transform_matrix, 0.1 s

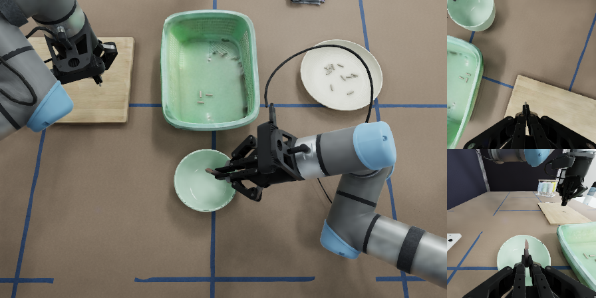R 401 -25 79, 1 82 -57, 100 -1 0, 11. L 612 243 106, -1 -1 -100, -31 95 -1, 4. Camera 189 -18 796, 35 -1 -94, -1 -100 1
right matrix: 0.006 1.000 0.014 0.401 0.575 -0.015 0.818 -0.025 0.818 0.003 -0.575 0.079; gripper: 0.011
left matrix: -0.950 -0.312 -0.007 0.612 -0.312 0.950 -0.014 0.243 0.011 -0.011 -1.000 0.106; gripper: 0.004

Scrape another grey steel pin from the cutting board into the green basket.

right gripper: 0.000
left matrix: -0.677 -0.736 -0.012 0.558 -0.733 0.675 -0.084 0.206 0.070 -0.048 -0.996 0.118; gripper: 0.000
